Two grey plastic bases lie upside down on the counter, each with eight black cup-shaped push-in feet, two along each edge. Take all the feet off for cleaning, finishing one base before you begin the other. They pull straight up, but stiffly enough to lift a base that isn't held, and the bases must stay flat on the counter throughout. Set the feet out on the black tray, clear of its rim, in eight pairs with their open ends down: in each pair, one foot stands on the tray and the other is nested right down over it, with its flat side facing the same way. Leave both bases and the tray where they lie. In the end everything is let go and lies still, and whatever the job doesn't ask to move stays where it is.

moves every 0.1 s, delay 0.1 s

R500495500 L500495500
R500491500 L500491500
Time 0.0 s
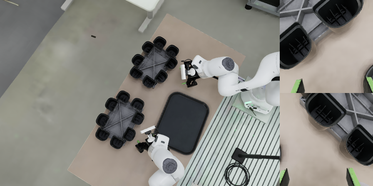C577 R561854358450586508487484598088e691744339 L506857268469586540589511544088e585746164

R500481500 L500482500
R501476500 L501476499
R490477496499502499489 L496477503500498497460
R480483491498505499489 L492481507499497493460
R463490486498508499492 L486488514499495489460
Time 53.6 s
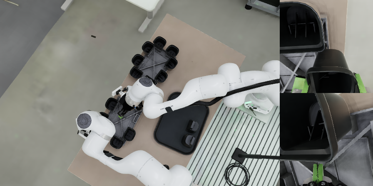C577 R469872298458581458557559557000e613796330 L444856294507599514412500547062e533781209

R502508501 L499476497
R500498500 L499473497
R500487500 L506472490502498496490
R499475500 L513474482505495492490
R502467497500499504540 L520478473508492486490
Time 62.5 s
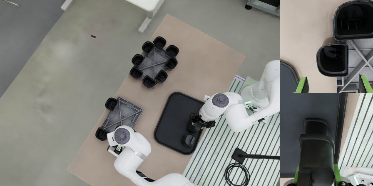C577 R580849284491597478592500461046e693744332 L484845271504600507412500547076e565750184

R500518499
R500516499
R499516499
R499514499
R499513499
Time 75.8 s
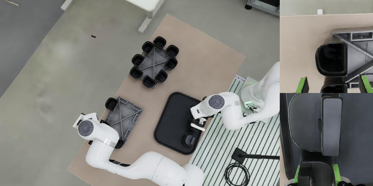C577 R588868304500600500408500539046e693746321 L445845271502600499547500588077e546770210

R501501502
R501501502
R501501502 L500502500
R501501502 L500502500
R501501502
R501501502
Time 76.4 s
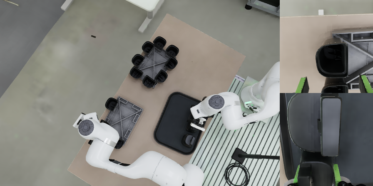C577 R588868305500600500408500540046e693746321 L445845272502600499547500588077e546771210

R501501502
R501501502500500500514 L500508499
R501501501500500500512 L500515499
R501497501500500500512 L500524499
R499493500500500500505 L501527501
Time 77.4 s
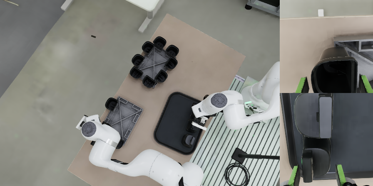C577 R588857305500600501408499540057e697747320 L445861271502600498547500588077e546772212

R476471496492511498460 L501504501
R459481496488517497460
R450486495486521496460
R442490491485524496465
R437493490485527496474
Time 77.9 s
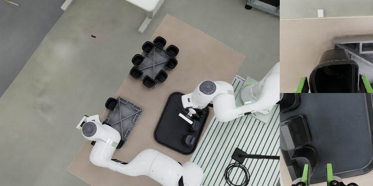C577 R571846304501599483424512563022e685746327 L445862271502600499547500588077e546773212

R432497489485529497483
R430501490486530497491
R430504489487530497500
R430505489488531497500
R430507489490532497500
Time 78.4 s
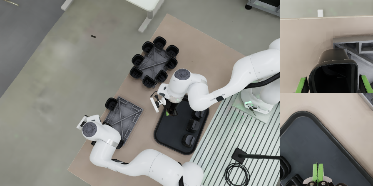C577 R536846299490591460469535588001e656751344 L446862271502600499547500588077e546772212

R430509489491532497500
R430511488493532497500
R429513490494532497500
R432514489495532496500
R434515490495533496500
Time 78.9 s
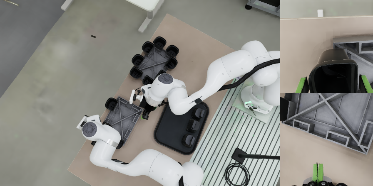C577 R500851293469585458525550583001e632767346 L446862271502600499547500588077e546772212

R440518492497530496500
R445519492498528496500
R457521494499523496500
R465521496500518497500
R482523499500509498500
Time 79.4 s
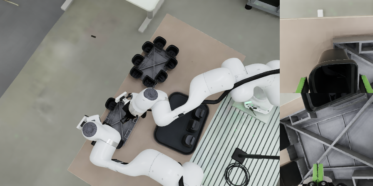C577 R474861289457586471564551557001e616787334 L446862271502600499547500588077e546772212

R493525500
R500520501
R500513500
R500508498
R501507498
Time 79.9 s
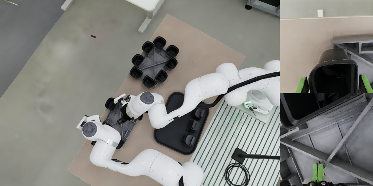C577 R470871289457586474568550554001e613796331 L446862271502600499547500588077e546772212

R501508498
R503510499
R504513499 L500500500500500500460
R505516500 L500501500500500500460
R505516500 L500501500500500500460
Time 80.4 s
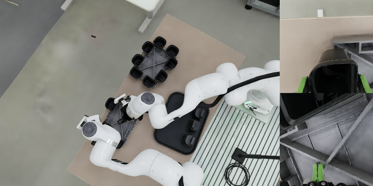C577 R470872289456586473567551553001e613796331 L446862271502600499547500588068e546772212

R505516500 L500500500500500500460
R505516500 L500500500500500500460
R505516500 L500500500500500500460
R505516499 L500500500
R505516500 L500500500
R505516500
R505516500
R505516499 L500499500
R505516499 L500497500
R505516500 L500494500
R505516500 L500492500
R505516500 L500490500
R505516499 L500488500
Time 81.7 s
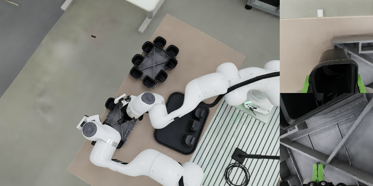C577 R470872289455585473567552553001e613795331 L446862271502600499548500588063e546772212

R505516499 L500486500
R505516500 L500486500
R505516500 L500480500
R505516500 L500477500
R503507499 L500473498
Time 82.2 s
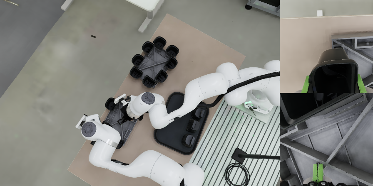C577 R470872289455585473567552553001e613795331 L446855271502600500548499588063e547771210

R501498499 L499469499
R501487499 L506469503502500497490
R499475498 L512474508505501494490
R511466503499506498540 L521482514510503492490
R522465507497512496540 L525485516512504492490
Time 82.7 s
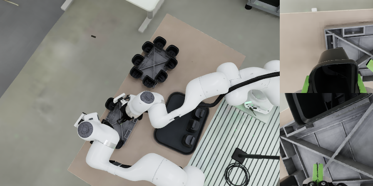C577 R470865289457586473569551552002e615792332 L449842274507600505549492587063e547768207

R536463513494518493540 L535487518514503491490
R541462515492521492540 L539490519515503490490
R546463519488522490540 L544494521516503491490
R548464519485523490540 L547496520517502492490
R548467521481523489540 L552498520516501493490
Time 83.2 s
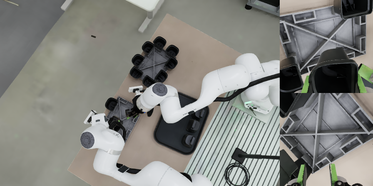C577 R488845297459588474588545516042e630769334 L469836285524592530550462578063e552761199

R548470521479523490540 L553499520515501494490
R543475519476520491533 L552500520513500496490
R539479518474518492525 L550500519512499497490
R530485513474515494516 L547500516510499499490
R525490510475512496508 L543501514509498499490
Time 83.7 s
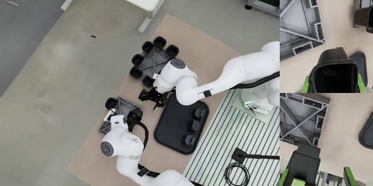C577 R509831308461580454590524465084e650753340 L496835295532580550546440566063e563752188

R515498502479509497500 L534501512506498500490
R508504498482507498500 L527501509505498500490
R495511489491503500500 L512499505
R489518482 L503499501
R485518480 L498499499
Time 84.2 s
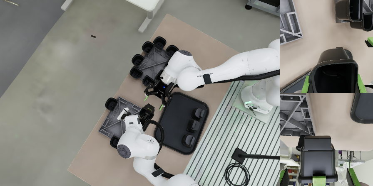C577 R514832308457566438585508449088e654751342 L510836300530575558544435561063e569749181

R486515483 L499499500
R491507492499501500460
R494504494499500500460
R498501496500500500460
R498500497500500500460
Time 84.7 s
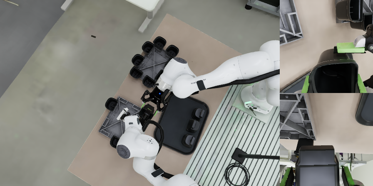C577 R510838302456566438585508448071e648754342 L509836300531575558544435561063e569749181

R499500499500500500460
R499500499500500500460
R499500499500500500460
R499500499500500500460
L500500501500500500514
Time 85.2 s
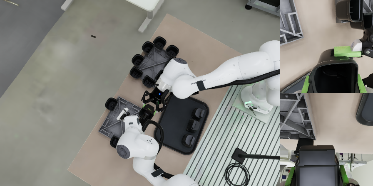C577 R509838301456566439585508448064e648754342 L509836300531575558544435561063e569749181

L500500501500500500512
L499497499500500500512
L498495496500500500505
R500500501502496504490 L495488489
R500500501505492507490 L493482484
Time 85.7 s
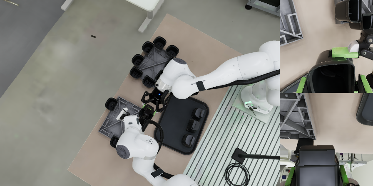C577 R509838301456566439586510449064e648754342 L508834299531575559544434561075e569748180

R501500500510484515490 L492479482
R500499500515478521490 L493481483
R500500500519471528490 L495488488
R501500500522467531490 L497492491
R501501501514478520490 L499497495
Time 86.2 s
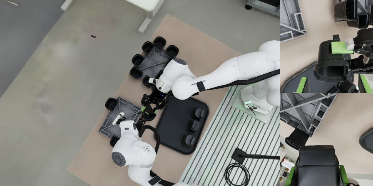C577 R509838301456566439586550492064e648754342 L505825292531575559544434561075e571747175

R501500501514479520490 L499498496500499501500
R501500500511483516490 L499498496
R501500500513479520490 L499498495
R501501501511483516490 L500499496
R500500500514479520490 L500500497500500500492
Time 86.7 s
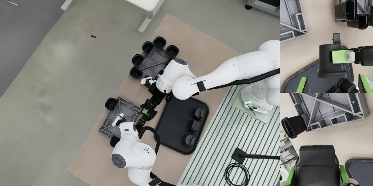C577 R509838301456566439559572536064e648754342 L504824291529575559544434561075e571747174

R501500500512483516490 L501500498500500500492
R500500500513479520490 L500500498500500500494
R501501501511483516490
R501500500513479520490 L500501499
R501500500511483516490
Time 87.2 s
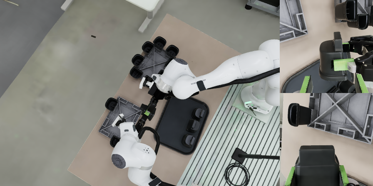C577 R509838301456566439515572568064e648754343 L504824291529575559544434561066e571747174

R500499500514479520490 L501501500
R501501502512483516490
R501500499513479520490 L501502501
R501501500511483516490 L501502501
R500500500513479520490 L501503502500499501500
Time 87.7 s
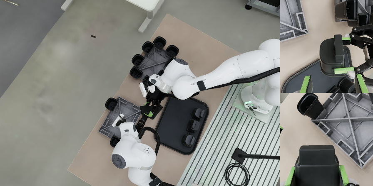C577 R510838301456566439466551579064e648754344 L505825291530575559544434561066e571747174

R500500501511483516490 L500502502
R500499500513480520490 L502505504
R500500501519472527490 L503507507
R500500499516475524490 L505515513
R501501500512482517490 L507520517
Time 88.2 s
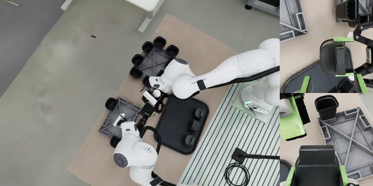C577 R510838301456566439423508564064e648754345 L506827292529575559544435562066e571747174

R501501501507489510490 L507522518
R501500500503495505490 L507520517
L504515513
L503512510
L501506506501500500460
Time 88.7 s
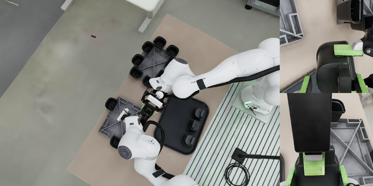C577 R510839301456566439415491552064e648754345 L509836300529575559544435562066e570748180

L501503504500500500460
L500502502500500500460
L499501502500500501460
L499500502500500500460
L500501502500500500460
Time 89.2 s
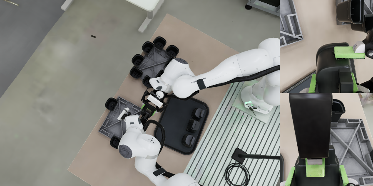C577 R510839302455565439415491552064e648754345 L510837301529575559544435561046e569749181

L500501502500500500460
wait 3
R500499498
R500499498
R500499498500500500519
R500499498500500500519
R501497500500500500519 L499501500
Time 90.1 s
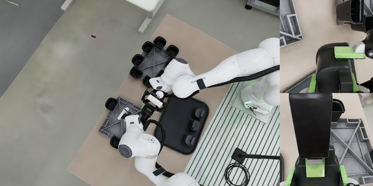C577 R510839301456565439415491552067e648754345 L510838301529575559545435561046e569749182

R502497505500500500512 L499501498
R505493512 L496504493
R509490514 L494508490
R508486518500501499500 L503510487499505504490
R506488519499502499500 L514509488499510507490
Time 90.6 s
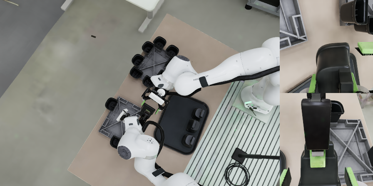C577 R512834304456565438415491552083e651753345 L508840299528576559546435561046e569749182

R500491521498502499460 L528505491497515511490
R498493522498503499460 L533504493497518514490
R493495522498504499460 L540501498495522516490
R491496520498504499460 L544500501494524517490
R488500519497504499460 L547498505492526517490
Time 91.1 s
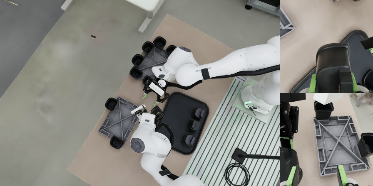C577 R511830314453564439418494557057e653752347 L524843297527585545577453543046e573747178

R486502520497505498460 L549496508491527517490
R484505519498505498460 L549494511490528517490
R484505518499505498466 L546492514490527517490
R483506518500505498475 L543493515490526515490
R483508518500505498484 L540493515490526514490
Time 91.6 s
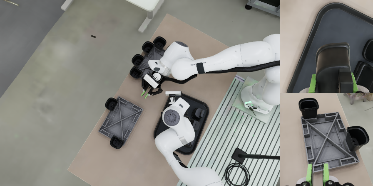C577 R504831323450563440423499564012e649754350 L551840303516597520599484501046e578747180

R484508516500505497493 L534492514490524512490
R485508515500505497500 L530491514491522511490
R488506513501503498500 L522493511493517508490
R490505510501502498500 L517494509494514506490
R495504506 L506497503497507503490
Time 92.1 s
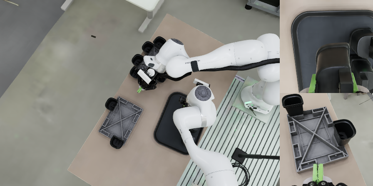C577 R498834330448564444428502569000e644758352 L568837311502600502593499463046e580750191

R497502503 L500498500
R499501502 L496500497
R500501503 L497500497
R500502503 L498499498
R500502502 L498500498
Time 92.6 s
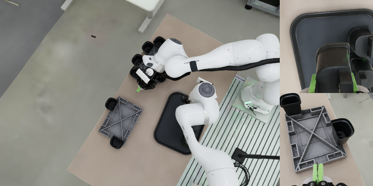C577 R497834330449565444428503569000e643758352 L569836311500600500592500460046e580751193

L499500499
hold
hold
hold
hold
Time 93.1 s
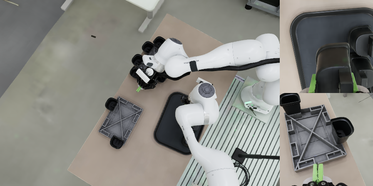C577 R497834331449565444428503570000e643758352 L569836311500600500592500460046e580750192

hold
L511500496
L522501491500501500490
L534504487
L535507486500501501490
L531512488
L528514490500501501490
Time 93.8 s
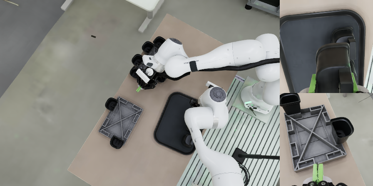C577 R497834331449565444428503570000e642759352 L582838306499600500591501458046e582749188

L514520495
L503525498
L497527501
L499525502
L501520501
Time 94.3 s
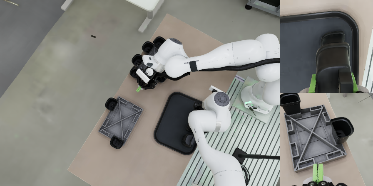C577 R497834331449565444428503570000e642759352 L587849304499600500591501458046e583749189

L500518501
L500517501
L500517501
L500515501
L500513501
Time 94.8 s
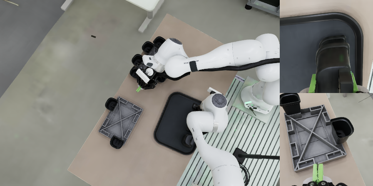C577 R497834331449565444428503570000e642759352 L587859304499600500591501457046e583750192

L500511501
L500510501
L500506501
L500502501
hold
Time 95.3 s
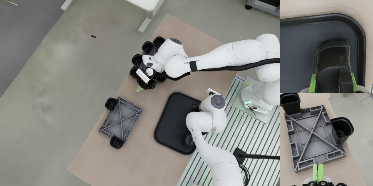C577 R497834331449565444428503570000e642759352 L587862304499600500591501458046e583751193

hold
R498501499 L500501500500500500514
R497501498 L499501500500500500512
R495502496499500501500 L499497500500500500512
R494503495498500501500 L500493500500500500505
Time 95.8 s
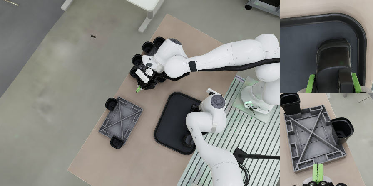C577 R496835330449565444428503569000e642759352 L587862304499600500591501458056e583751193

R492504493 L501481500
R490504493498500500500 L501473499
R489504490498500500500 L500464499
R489504490497500501500 L501462498
R489506490 L490464494500497499519
